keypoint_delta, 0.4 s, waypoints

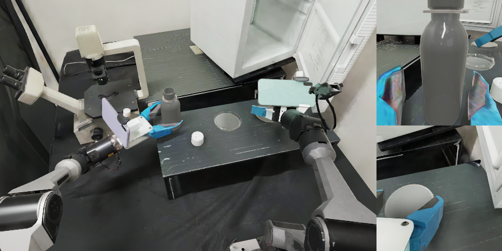R 276 593 592, 8 58 81, 100 0 -10, 89. L -56 573 563, 81 0 59, 59 -1 -81, 74. Camera 776, 0 75 66, 100 1 0

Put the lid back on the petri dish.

R432477453455497472443496528 L500500500503500496497500504
